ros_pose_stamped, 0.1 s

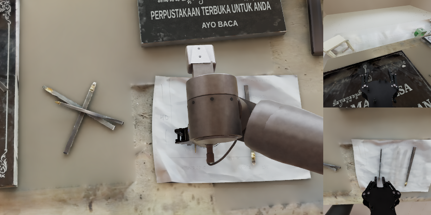R 265 -255 20, 0 0 -100, -5 -100 0, 19. L 475 342 138, 80 -20 -57, -26 -96 -2, 70. Camera 150 -172 757, 24 -3 -97, -6 -100 1
right_pose: {position: {x: 0.2655, y: -0.2554, z: 0.0203}, orientation: {x: -1.000, y: 0.024, z: -0.001, w: 0.000}}
right_gripper: {position: 0.0188}
left_pose: {position: {x: 0.4748, y: 0.3421, z: 0.1379}, orientation: {x: 0.876, y: -0.123, z: 0.463, w: 0.051}}
left_gripper: {position: 0.0702}

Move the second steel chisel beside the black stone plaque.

right_pose: {position: {x: 0.2635, y: -0.2556, z: 0.0130}, orientation: {x: -1.000, y: 0.028, z: -0.001, w: 0.000}}
right_gripper: {position: 0.0115}
